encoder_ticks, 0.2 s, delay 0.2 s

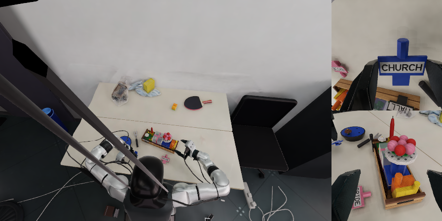R joints -52 -93 73 -8 81 -25 34, 295 -130 145, 49 83 -26, 86 -51 0, 75. L joints -80 74 -71 3 76 -73 11, 239 159 51, -2 -36 -93, 43 84 -33, 53. Camera -119 -57 1012, 62 3 -79, 8 -100 3
1452,995,2879,1954,2969,1769,2437,75,1143,2894,1242,2085,2912,1221,2168,53

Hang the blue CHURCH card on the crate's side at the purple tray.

1452,995,2879,1954,2969,1769,2437,76,1277,2893,1241,2245,2533,1313,2183,39
